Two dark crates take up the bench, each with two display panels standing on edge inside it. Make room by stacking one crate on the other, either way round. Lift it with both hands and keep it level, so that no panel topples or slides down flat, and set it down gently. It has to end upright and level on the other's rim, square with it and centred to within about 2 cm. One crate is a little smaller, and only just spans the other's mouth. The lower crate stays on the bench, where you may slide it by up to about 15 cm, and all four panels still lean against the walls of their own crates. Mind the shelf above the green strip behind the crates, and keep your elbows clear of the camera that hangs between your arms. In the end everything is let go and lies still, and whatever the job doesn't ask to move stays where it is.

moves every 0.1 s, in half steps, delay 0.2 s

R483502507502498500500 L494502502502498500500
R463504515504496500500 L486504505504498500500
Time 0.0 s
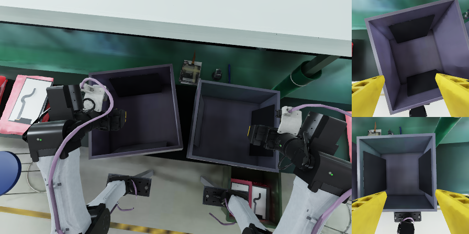C576 R577643273503590543599504485095 L440644290504590543599502488094

R440508525506496500492 L479506508508496499492
R428504530510498499492 L471506508512494499492
R430500530514500499500 L473502508514496501500
R432496531516504499500 L475496508518498501500
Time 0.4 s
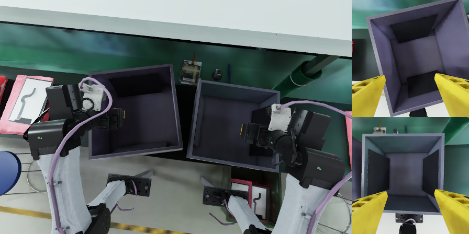C576 R569645276499591543599505491090 L438646291503590543600502491089

R432498533516504499500 L475496512518498501500
R431498538516504499500 L473498512518498501500
R431500540516506499492 L473498514518498501492
R433504541516506499492 L473498514520498500492
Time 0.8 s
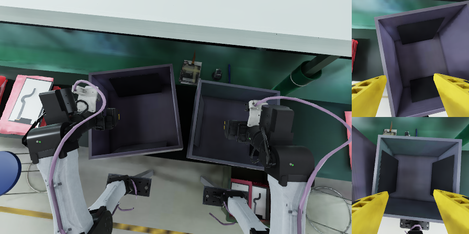C576 R555646281497589546600505497087 L433647292500588548600502495087

R433508545516506499500 L473498516520498500500
R434512547516504499500 L473498516522498500500
R432512548516504501500 L473498516522498500500
R430510548516504501500 L473498516522496500500
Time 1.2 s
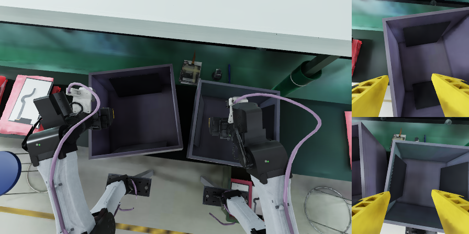C576 R542648285496586551600505501080 L428650293498585553600502499080

R428510550518504501492 L473498518522496500492
R428510550518502499492 L473498518522498502492
R428512548518502499495 L473498518522498502500
R428512548518502501495 L473500518524498502500
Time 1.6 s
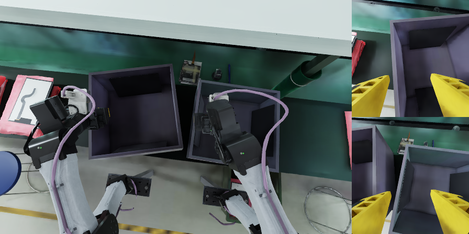C576 R529651291494583556600504505075 L423653294496581558600502504074

R428514548518500501500 L471500518524496502500
R428516548518500501500 L471500518524496502500
R431516546518500501500 L474498520524496502492
R439516543518500501500 L478498520522498504492
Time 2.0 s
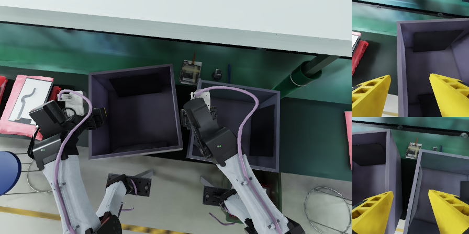C576 R516654296491580560600504509069 L418656296494577563600501508072

R449512538516502501500 L481496518522498502500
R461508533514502501500 L483492515520498502500
R466506529512504501500 L487488513518498503500
R480500522510504501500 L493484511514500503500
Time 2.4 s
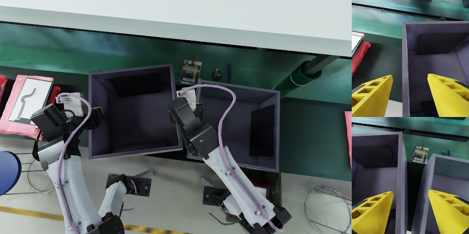C576 R507658300490577563599503513069 L415659297492574567599501511065

R483500517510504499492 L495484508514500501500
R485498517508504499492 L494488506512500501500
R483502515508504499500 L494492504510500501500
R483506515506504500500 L494492504510500501500
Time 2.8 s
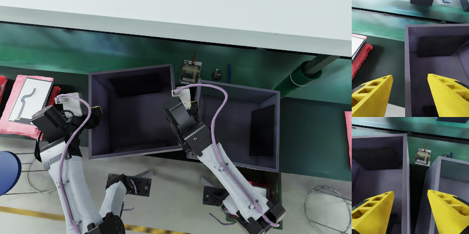C576 R502659303489574566599503514063 L413660298490571570599502512065

R483502515508504499500 L494492504510500499500
R483500517508502501500 L494492504510500499500
R487498515506504502500 L496490504510500499500
R491498513506504500500 L498488504508500501500
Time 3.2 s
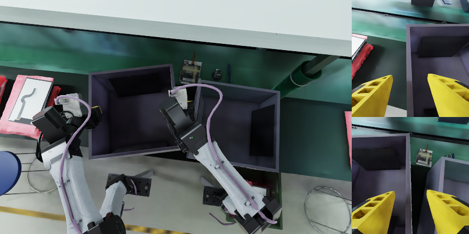C576 R500661304489574566599502514061 L412661299490570571599501513065

R495498510506504500500 L500488504508500501500
R495494508506504500500 L500486502508500499500
R497494508506504500500 L500488502506500500500
R499494508 L500486500506502500500
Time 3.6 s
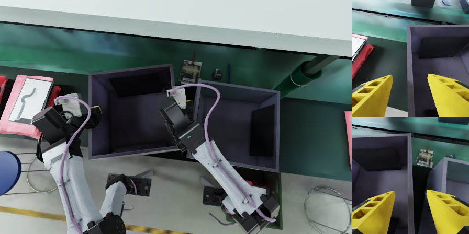C576 R499661304489573567599503514061 L411662299490569572599501513065

R499496508 L500488500
R498496506 L500490500
R498496504 L502494502
R498494502
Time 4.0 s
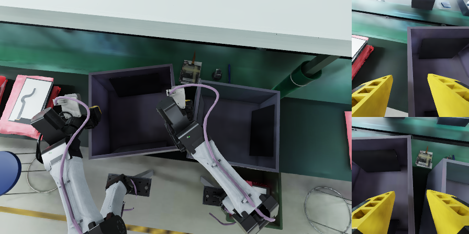C576 R499661305490572568599502513061 L411661299490568573599501513065

R498494502
R498494500
R498494500
R500496500
hold
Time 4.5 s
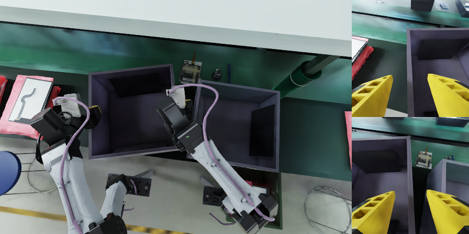C576 R498661305490572569599502512061 L411660299491567574599500512065

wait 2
R500510500 L498510500
R500520498 L498518498
R500530496 L498528498
R502542494 L500536494
R503546492 L500532496
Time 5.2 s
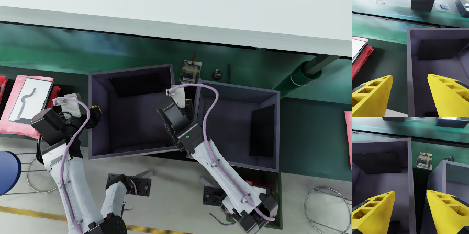C576 R498661306490571570599502512061 L411661299490567574599501512065

R502540494 L500526498
R502528494 L498514500
R502526496498500500487 L498512500502500504484
R502526496498500500487 L500512500502500502484
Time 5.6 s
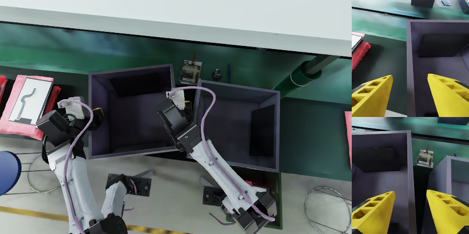C576 R498666306490572569599502513061 L411666298491568573599500513065

R504530494498500500493 L500516500502500502491
R506536494498500498488 L500518500500500502487
R503536492498498498488 L500518500500500502487
R504532494498498498493 L500518500500500502493
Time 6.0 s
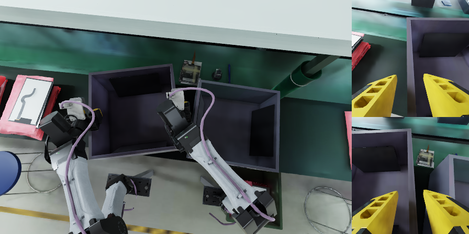C576 R498668306490571569599502512046 L411668299490567573599500513046

R504524494 L500514498
R504518494 L500510498
R504516494 L500506500
R503518492 L500504498
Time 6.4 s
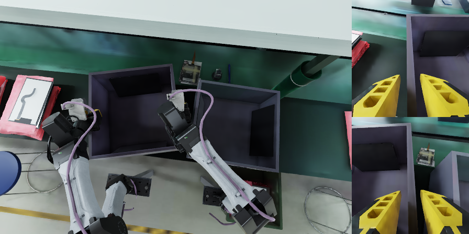C576 R498670306489571570599503512037 L411670299490567574599500513037

R505518492 L502506498
R503516492 L502506498
R502508496 L502506498
hold
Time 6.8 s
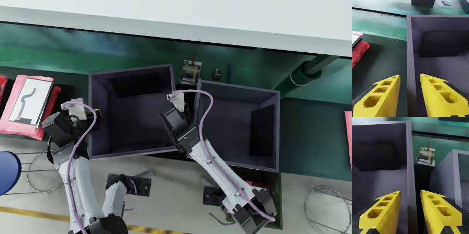C576 R498672305490571569599502512037 L411670299490567574599500513037

hold
hold
hold
R500500498500500502464 L498500500500500500464
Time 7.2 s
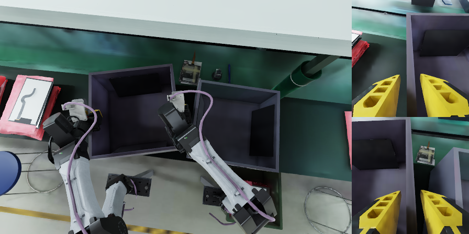C576 R498673305490572569599502513037 L411671298490567574599500513036

R500498498500500502464 L498500500500500500464
R500498500500500502485 L500500500500500500486
R500498498500498498489 L500500500500500498489
R500498498500500498489 L500500500500500498489
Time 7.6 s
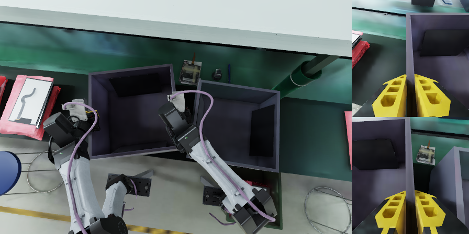C576 R498673305490572569599503512012 L411671298490567574599501513012

R500498500500500498489 L500500500500500498489
R500486500502500500490 L500488500502500500490
R500474500504500500490 L500476500506500500490
R500454498508500499490 L502454502508500499490
R502432498512500499490 L504432502512502499490
R507402491512504499490 L508402505512506499490
R513374489512508499490 L513372511512510499490
R521348484514514499490 L522344524516514499490
R522362494520512498490 L520358530522514500490
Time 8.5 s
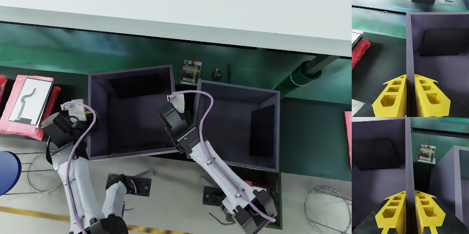C576 R498671303490574566599503512012 L411669297490570571599502513012

R528350494526516498490 L525344538528516500490
R533342485528520498490 L532340544530520498490
R531358489526520498490 L530356544528520498490
R535348487528522496490 L536344545532522497490
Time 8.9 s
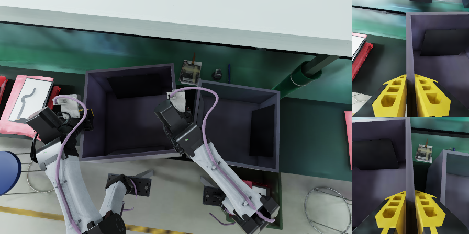C576 R499661300492577563600503508012 L412659297492573568600502509012

R539346481528522496490 L540342543530522498490
R535368485524520496490 L537362537528518498490
R533366485524520496490 L535358537528518498490
R527376486522518496490 L531368534526518498490
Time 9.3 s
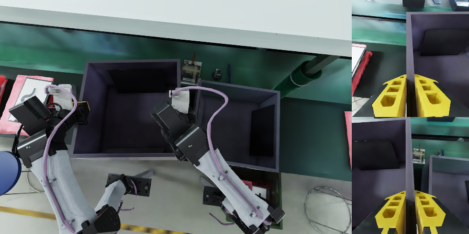C576 R502647296498576566600502500012 L415646301499572569600501500012

R525376484520518498490 L531362534524518498490
R525386488522516498490 L530370530526516500490
R525398488522514496490 L530384524526514498490
R521422492520510496490 L528410518524510498490
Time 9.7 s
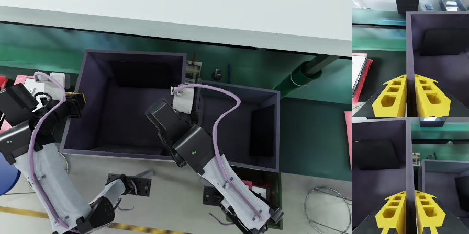C576 R504636294503575566600502494012 L417636304504572570600500494012

R518440497518508497490 L521428516522508498490
R514450503518506497490 L517438517524506498490
R513452507520506498490 L515436517524506498490
R511450509522504498490 L513432517526504500490
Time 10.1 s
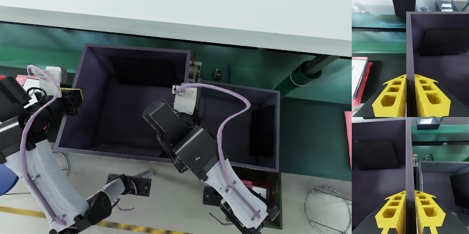C576 R505629292506575566600501490012 L419629305507571570600499491012

R511450509522504498490 L514432519526504500490
R511452509522504498490 L513434517526504500490
R511458509520504498490 L513444515524504500490
R509472507514504499490 L511460513518504499490
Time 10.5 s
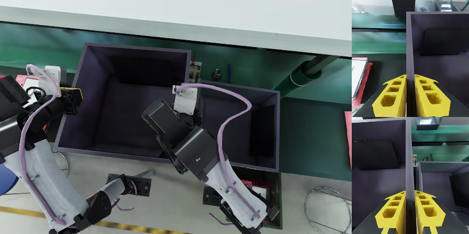C576 R505627292506574567599501490012 L419627305507570571600500490012

R506482506510504499490 L509472509514502499490
R506490502506502500490 L508478503510502499490
R504494502 L506482502508502501490
L504486498
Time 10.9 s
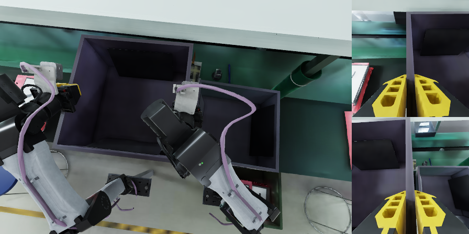C576 R506624293507569572599501489012 L420623307508566575599500489012

L502490496
R500504498 L502492494
R500504498 L502492494
R500506498 L502494494
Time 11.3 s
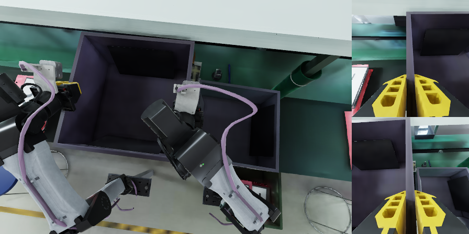C576 R507622293508568573599501488012 L420622308509564576599500489012

R498506500 L500496496
R498508500
R498508500
R498508500
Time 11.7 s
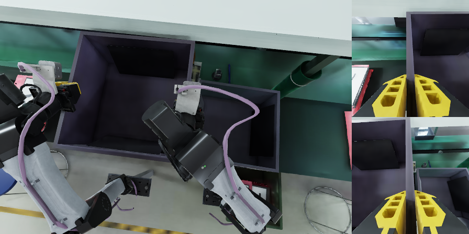C576 R507622293508567574599501489012 L421621307509563577599500489012

R510508499 L512500497
R524508496 L526498496
R552506492 L552498494
R573502490 L576500492
R583500489498498498490 L588504491
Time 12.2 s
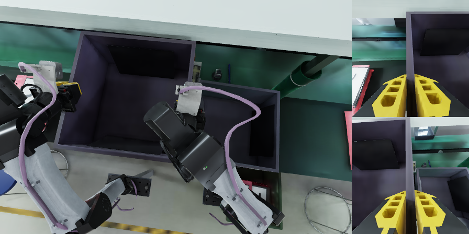C576 R508622292507567574599502488012 L422621307508563577599501488012

R586500493 L588504491
R574502498500496500490 L576504496
R573502504 L574506500
R573502506502496500490 L574506502502496500490
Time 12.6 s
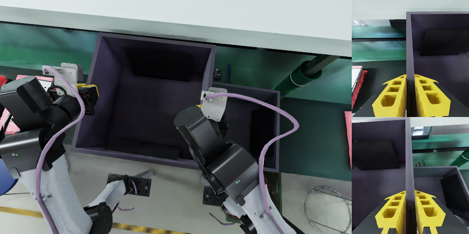C576 R523621288508567574599502487012 L437619304510563577599501487012

R575500508 L577508504
R577498506 L578504502
R577496508504494502490 L578500502504496502490
R575494510504494502490 L576496502506496504490
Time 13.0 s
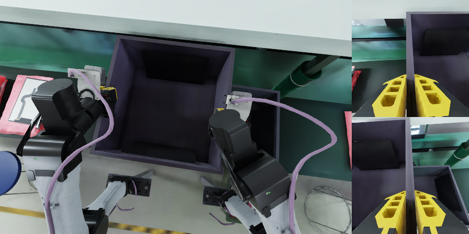C576 R535621286509568573599502486012 L450620303510564576599501486012

R575494512506494502490 L576494502506496504490
R575494514506494504490 L577494506506496504490
R574498516504494504490 L577494508506496506490
R576494516506496506490 L579490512507496507490
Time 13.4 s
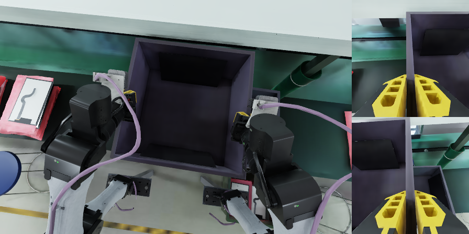C576 R550621283509568573599502485012 L464620300511564576599500485012

R576490518508494505490 L577482510509494507490
R574488518511494507490 L575478508511494509490
R576486522511492507490 L575478508513492509490
R576488524511492507490 L577480508513492509490
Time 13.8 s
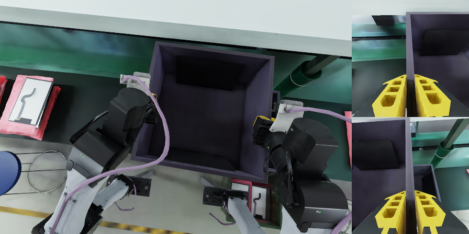C576 R566622280511569571599502484012 L481621298513565574599499483012

R576488524513492507490 L575480508513492509490
R578486526513490507490 L577480508513490509490
R578484528513490507490 L577480506513490509490
R574480526513490507490 L571480504515490507490
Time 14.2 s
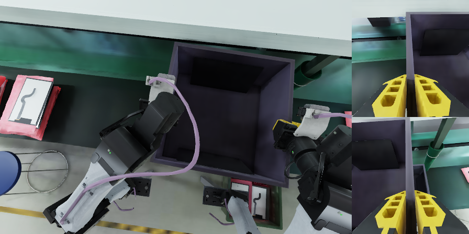C576 R580622277511569571598503482012 L495620297513565574598501482012

R550476528514490505490 L547480506515490507490
R540476525514492505490 L539480507515492507490
R534476523515492507490 L533478505515492507490
R536474523514492505490 L535478505515494507490
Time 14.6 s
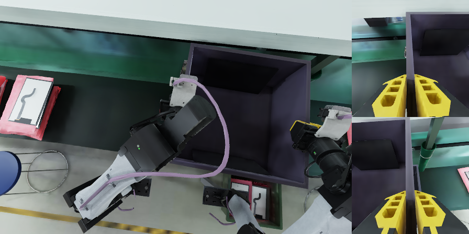C576 R591623277510570571598504483012 L506620296512566574598501482012

R536474523516494505490 L535480507516494505490
R532478524514494505490 L529482508517494507490
R522478524514492505490 L519484507515492507490
R520476524514494505490 L519482509515492507490
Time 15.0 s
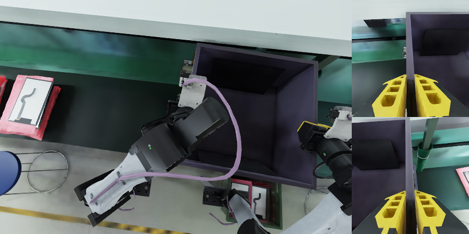C576 R596622276510570571598504483012 L511620296512566574598502482012

R522476524516494505490 L519480509517494507490
R524476524516494505490 L521480508516494505490
R526476524516494505490 L523482508516494505490
R524474524516494505490 L521482508516494505490
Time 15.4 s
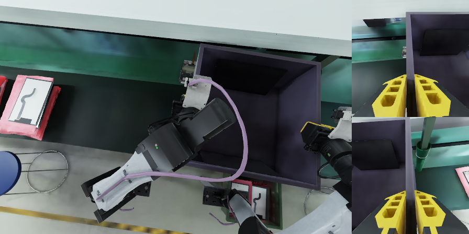C576 R599623276509570571598504483012 L514620295512566574598502482012

R516476527516494505490 L515482509516494505490
R510476527516494505490 L507482507516494505490
R506476526516494505490 L505482508517492507490
R506476526516494505490 L505482508517494507490
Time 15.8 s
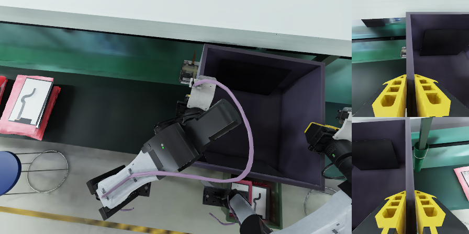C576 R601622276510570571598504482012 L516620295512566574598502482012

R508476525516494505490 L505480510517494507490
R506476526514494505490 L505484512514494505490
R504480522512496505490 L503486512514494505490
R499486516510496505490 L499490510511496507490
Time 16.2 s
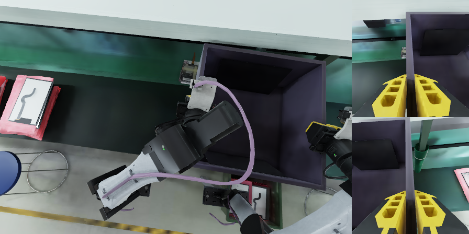C576 R602622276509569572599504483012 L516619295511565575599502483012

R495492508507498507490 L495494508509498507490
R492498503505500508490 L493500507505498508490
R492500501503500508490 L492504505503500508490
R490502499501500508490 L492506503501500508490
